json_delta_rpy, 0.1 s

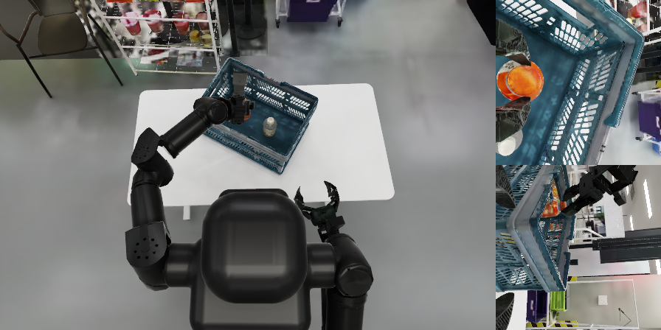R 301 -217 277, 97 25 -7, 25 -97 -6, 95. L 636 38 241, 56 -5 -83, -9 -100 0, 40. Camera 11 -5 1392, 29 2 -96, 1 -100 -2

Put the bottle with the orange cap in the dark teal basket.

{"left": {"position": {"x": 1.4, "y": -12.3, "z": -20.3}, "rotation": {"roll": 0.0, "pitch": -0.1, "yaw": 0.1}, "grip": 0.00}}
